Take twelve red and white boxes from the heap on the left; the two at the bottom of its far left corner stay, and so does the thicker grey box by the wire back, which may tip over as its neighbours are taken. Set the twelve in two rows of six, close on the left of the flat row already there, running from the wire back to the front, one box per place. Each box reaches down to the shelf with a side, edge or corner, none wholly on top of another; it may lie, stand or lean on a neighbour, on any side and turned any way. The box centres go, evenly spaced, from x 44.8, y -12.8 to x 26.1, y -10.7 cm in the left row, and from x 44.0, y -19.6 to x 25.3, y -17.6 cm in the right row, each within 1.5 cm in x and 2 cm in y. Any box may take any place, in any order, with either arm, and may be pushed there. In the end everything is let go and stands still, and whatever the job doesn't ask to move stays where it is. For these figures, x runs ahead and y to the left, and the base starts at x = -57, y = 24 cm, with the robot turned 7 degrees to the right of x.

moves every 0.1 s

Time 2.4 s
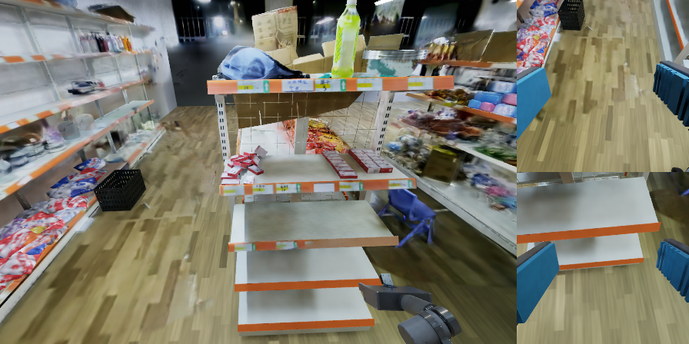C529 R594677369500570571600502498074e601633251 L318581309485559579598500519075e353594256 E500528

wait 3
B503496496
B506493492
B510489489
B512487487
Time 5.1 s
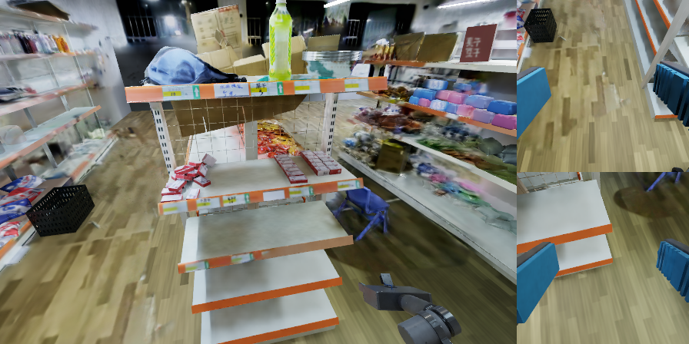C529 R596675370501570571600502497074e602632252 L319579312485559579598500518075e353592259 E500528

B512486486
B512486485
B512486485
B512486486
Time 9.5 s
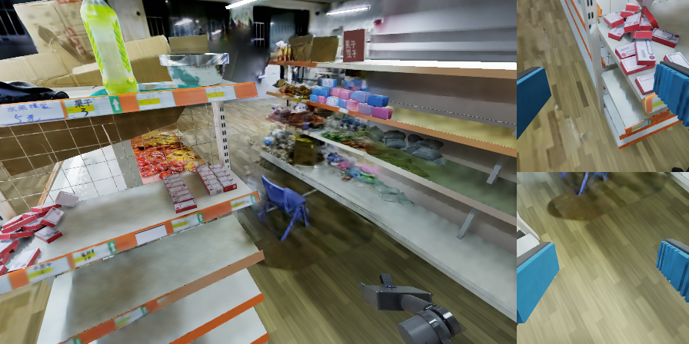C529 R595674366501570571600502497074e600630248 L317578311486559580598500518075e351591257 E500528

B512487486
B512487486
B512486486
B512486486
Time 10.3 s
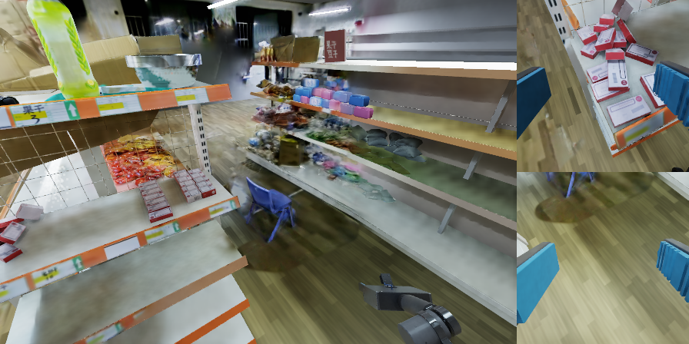C529 R596674368500570571600502498074e603631250 L319578309485559579598500519075e354591255 E500528

B512487486
B512487486
B512487486
B509490490
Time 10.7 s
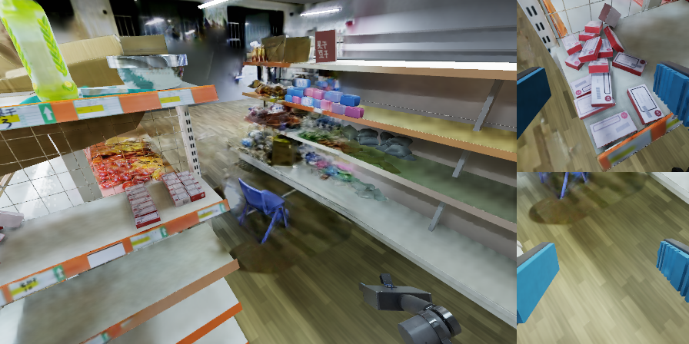C529 R596677368501570571600502497074e601633250 L319581311486559580598500518075e352594257 E500528

B506494494
hold
hold
hold
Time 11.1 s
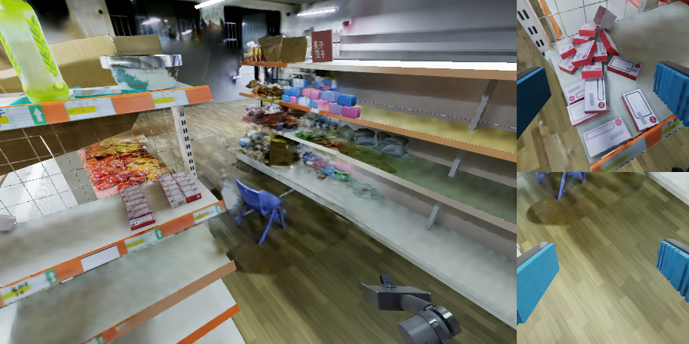C529 R596675372500570571600502498074e602631254 L319579313485559579598500519075e354592259 E505529

E740524
E740524
E693509
E623501
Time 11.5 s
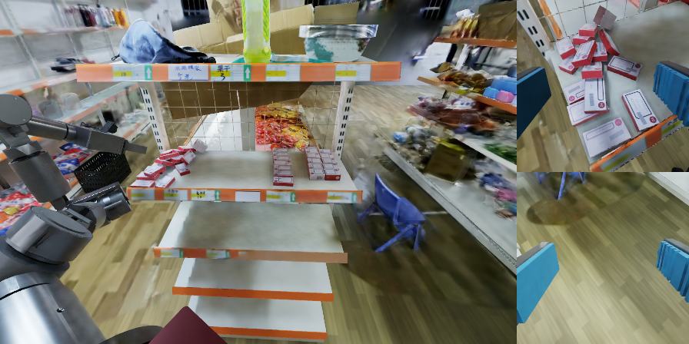C533 R659675284544570556578502437074e593632186 L405579406537559572589500455075e399593343 E539533

E551501
E511501
hold
hold
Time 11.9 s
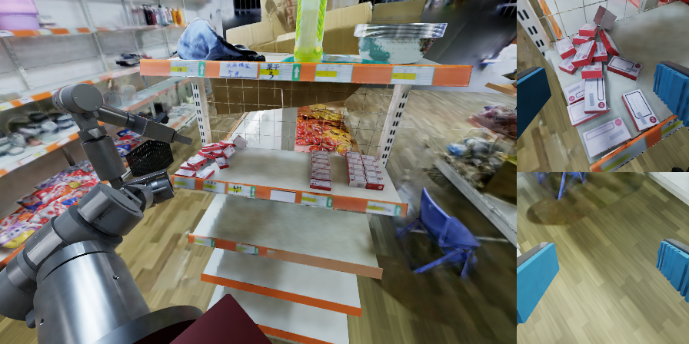C534 R666677253553570547565502424074e583634169 L438581420549559564580500439075e421594358 E548533

L500507499497498501500e500501500
L500522497489493504500e500502499
L499537494481488508500e499502499
L496544490478484511500e498502499
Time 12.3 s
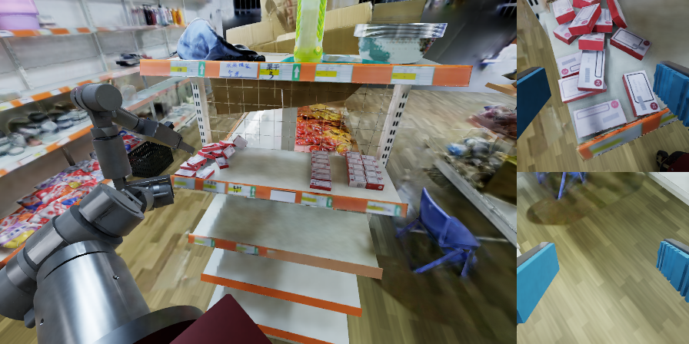C534 R666677253553570547565502424074e583634169 L437592418536575556588495452075e421595358 E548533

L492541487480482513500e498502499
L492533488484484512500e499502500
L494520492491490508500e500501500
L497507497497497503500e500501500
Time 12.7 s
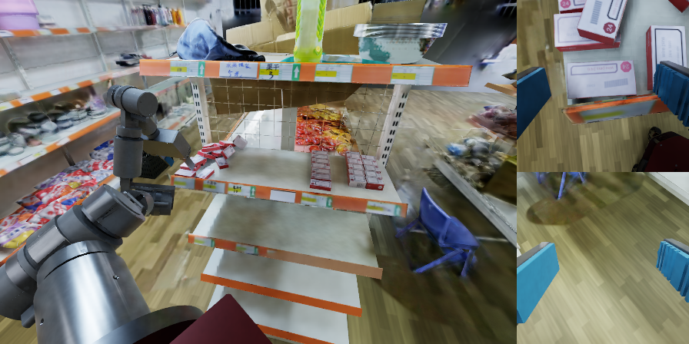C534 R666677253553570547565502424074e583634169 L435604413515588545595499470075e420596357 E548533

hold
hold
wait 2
L501504502507499498500
L502508503514499496500
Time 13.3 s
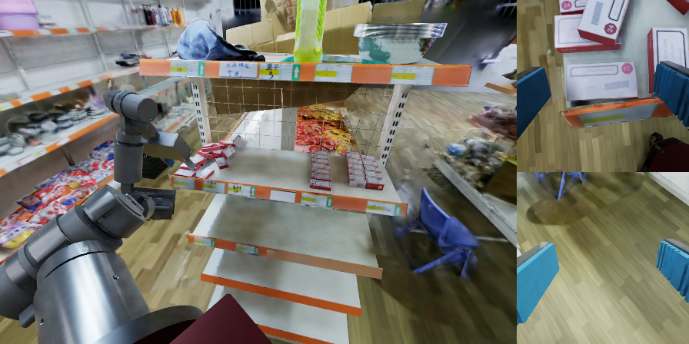C534 R666677253553570547565502424074e583634169 L435605414516584551596500471075e421600355 E548533

L502510503515500495500
L501510503514499495500
L501510503508499497500
L501511503
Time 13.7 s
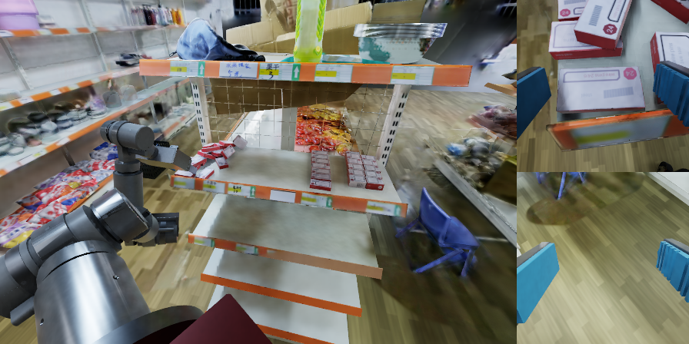C534 R666677253553570547565502424074e583634169 L436609415519574564596500471075e424612346 E548533

L501510503
L501510503
L501508503
L501506502
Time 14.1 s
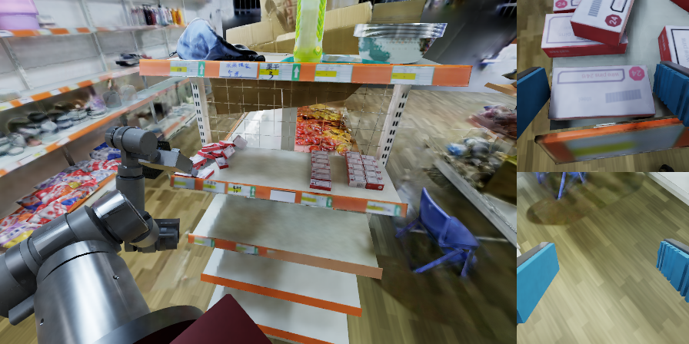C534 R666677253553570547565502424074e583634169 L436613417520574565596499472075e424615344 E548533

L500503501500500500489
L500501501500500500489
hold
hold
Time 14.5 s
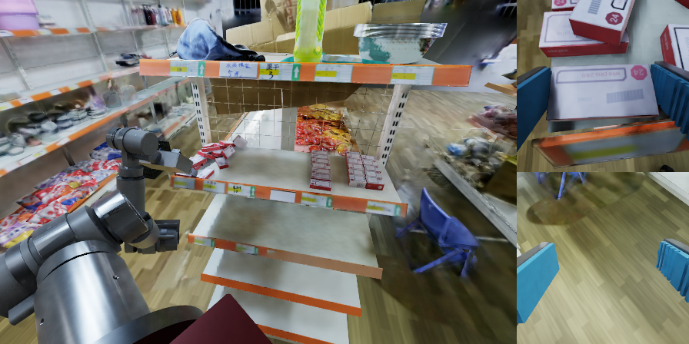C534 R666677253553570547565502424074e583634169 L436613417519574565596499472067e424615343 E548533

hold
L500500500500500500490
hold
hold
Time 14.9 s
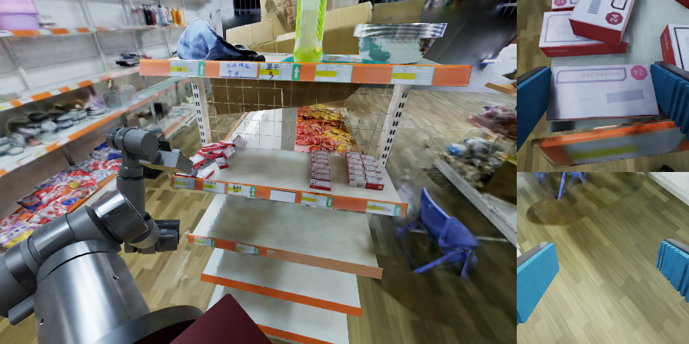C534 R666677253553570547565502424074e583634169 L436613417519574565596499472067e424615343 E548533

hold
hold
L500496500
L500492500
L500486500e505490513
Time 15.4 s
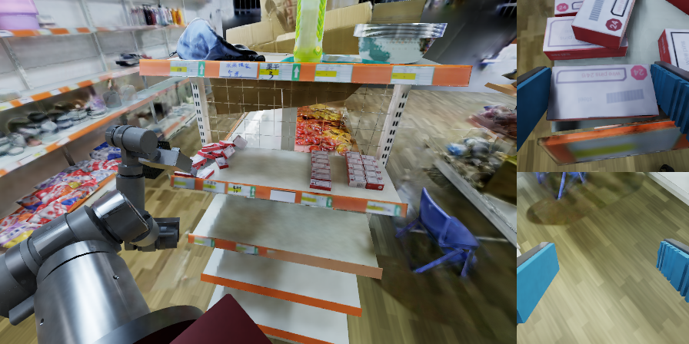C534 R666677253553570547565502424074e583634169 L436611417519574564596500472067e425614345 E548533

L500482500e506486515
L516476508503499499490
L532472515507498498490
L537471517509499498490
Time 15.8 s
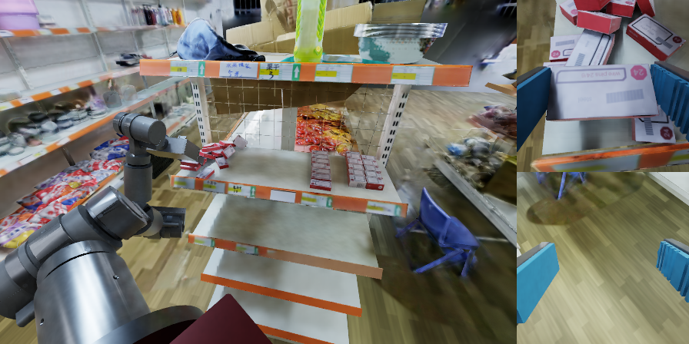C534 R666677253553570547565502424074e583634169 L444601421519569569596500474067e428609351 E548533

L536471516508498498490
L520483509504499499490
L505496502
hold
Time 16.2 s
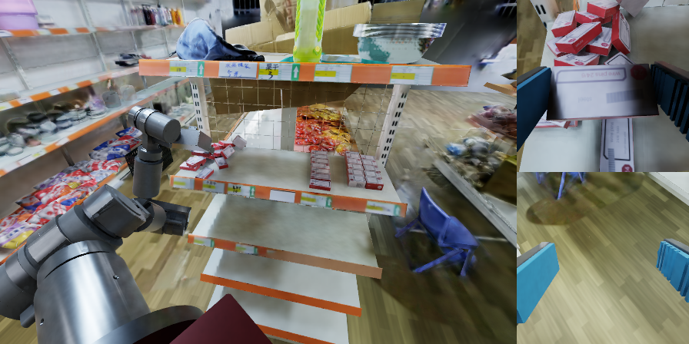C534 R666677253553570547565502424074e583634169 L452595425520565573597500474067e430606354 E548533

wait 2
L502500502e501500500
L509501508500499498490e503499501
L518503516499497496490e506498503
L527504522498497495490e509496505
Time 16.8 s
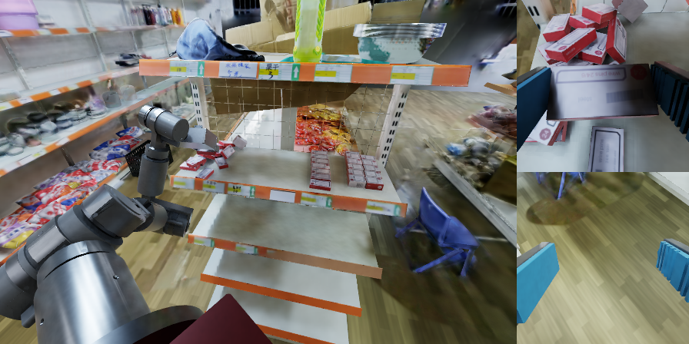C534 R666677253553570547565502424074e583634169 L457596430520565573597496477067e432606355 E548533

L535506527499496494490e511495506
L542507530500495494490e513495506
L547509531500496495490e516493508
L553510530502497496490e517492508
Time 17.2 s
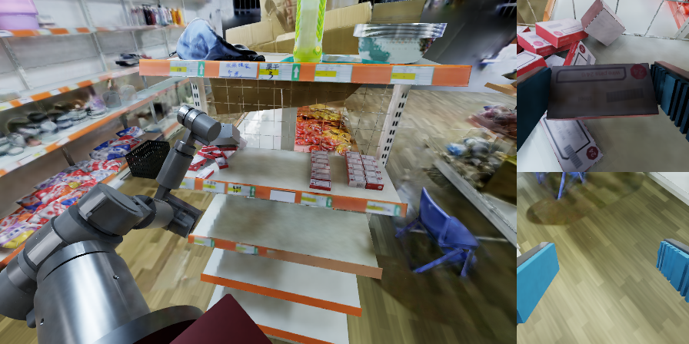C534 R666677253553570547565502424074e583634169 L476599443521563575598487484067e438603358 E548533

L557510529503497497490e518491508
L560509525505499498490e519489508
L560508521507500499490e519490507
L560507516508501500490e519489506
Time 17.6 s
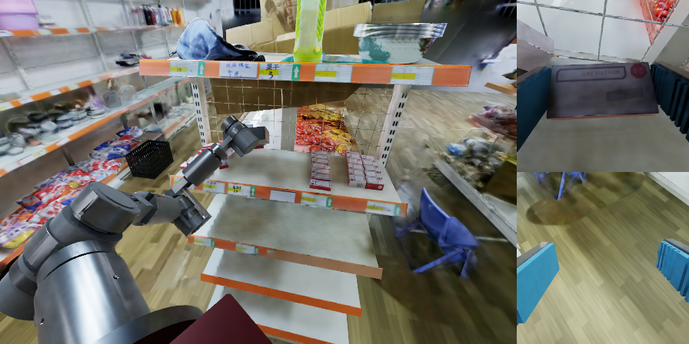C534 R666677253553570547565502424074e583634169 L501604455521556580598485485067e445599361 E548533

L557506511508503500490e518490505
L552504507508505500490e516491504
L546503503508505500490e513492503
L538503501506505500490e511493502
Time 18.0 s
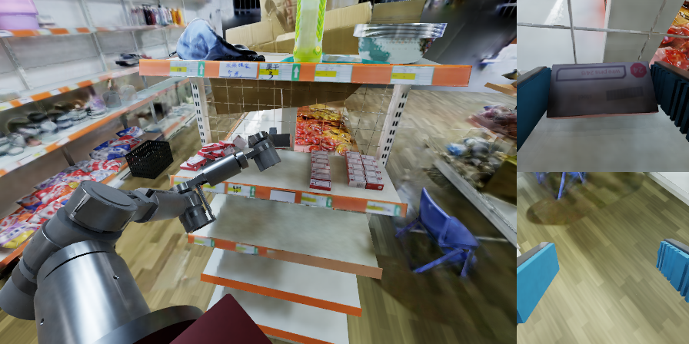C534 R666677253553570547565502424074e583634169 L523606458526547584597487477067e452595363 E548533

L528502500504504501490e509494502
L517501499503502500490e505496501
L506500499e501499500
hold
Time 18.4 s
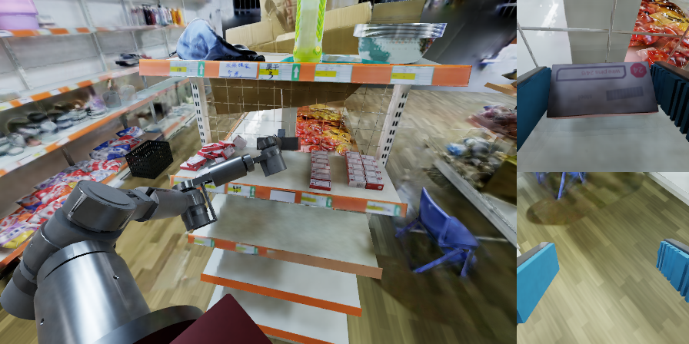C534 R666677253553570547565502424074e583634169 L529606457528544585596488474067e454594363 E548533

hold
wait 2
L501504502500500501490
L503508504501499502490
L503509505
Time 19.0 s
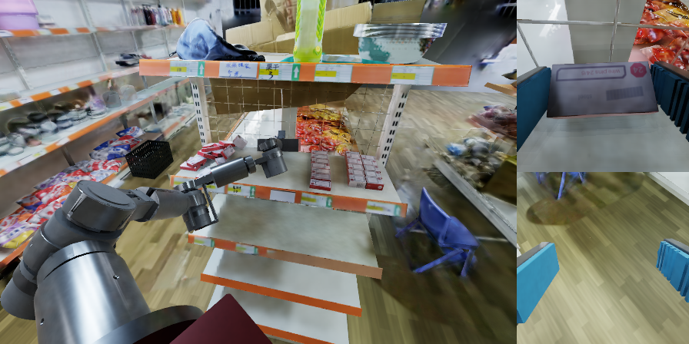C534 R666677253553570547565502424074e583634169 L529609459527544586596490475067e455594363 E548533

L503509504
L502507503
L501505503
L500503502500500500514
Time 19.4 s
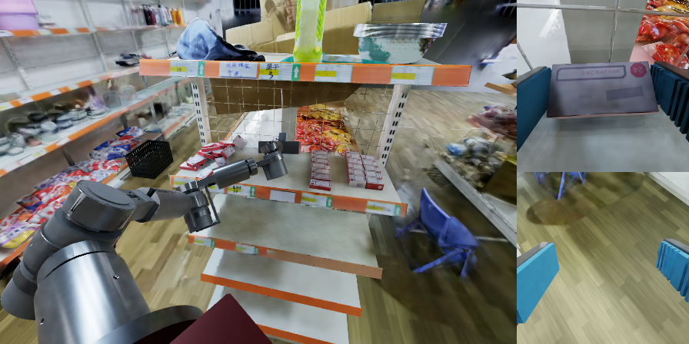C534 R666677253553570547565502424074e583634169 L530611460527544586596490475069e456594362 E548533

L500500500500500500508
hold
hold
hold
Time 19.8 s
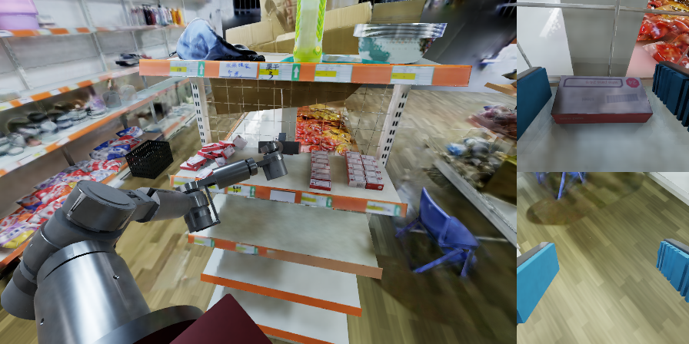C534 R666677253553570547565502424074e583634169 L530611460527544586596490475074e456594362 E548533

hold
L499497498
L499494496
L498489494
L497485492
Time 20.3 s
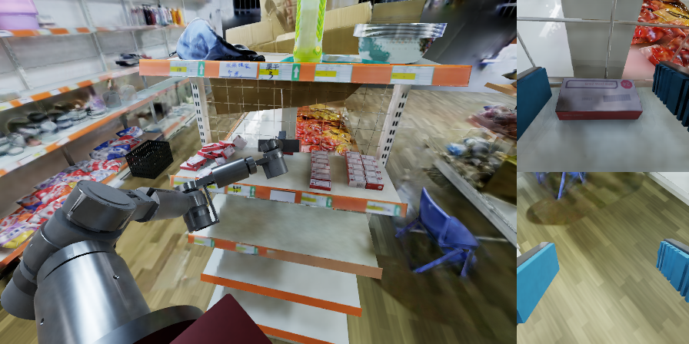C534 R666677253553570547565502424074e583634169 L529608458527544586596490475074e455594363 E548533

L495480488
L494473484
L497484491
L500497498
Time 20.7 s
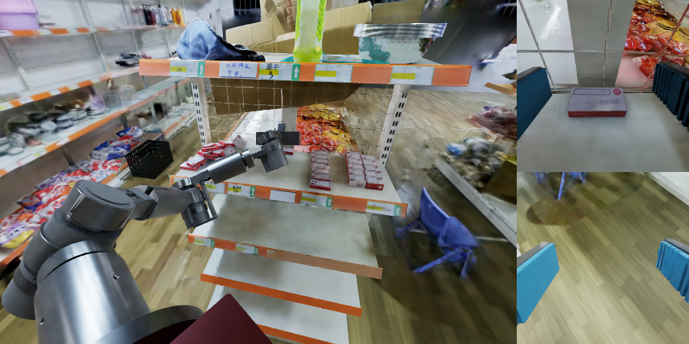C534 R666677253553570547565502424074e583634169 L528599454527543586596489475074e454592364 E548533

hold
hold
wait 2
L491496506500497501500e501499500
L466489520501488502500e507497500
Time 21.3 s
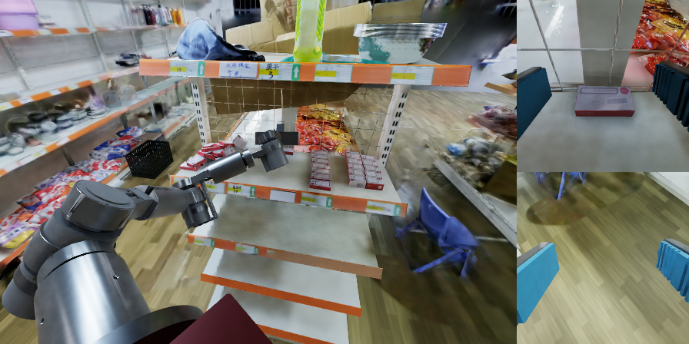C534 R666677253553570547565502424074e583634169 L524599456522544587598491480074e455592364 E548533

L435482532501476504500e513494499
L410482530499467506500e519491498
L398488516495463507500e522489497
L397497496491462507500e523488497
